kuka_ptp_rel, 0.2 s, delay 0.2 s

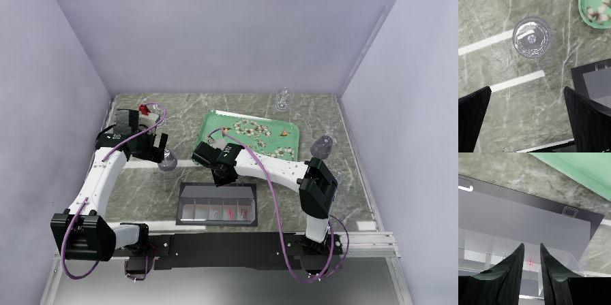R joints 61 106 87 -56 18 43, 209 13 104, 39 6 -92, 27 -96 5, 18. L joints -4 71 63 -48 8 12, 290 276 168, 54 -16 -83, -29 -96 -1, 86. Camera -178 6 948, 52 -1 -86, -1 -100 1

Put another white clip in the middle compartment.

R: PTP_REL {A1 -5.78, A2 3.96, A3 3.64, A4 0.12, A5 -7.55, A6 -16.32}
R: GRIP(17.8)
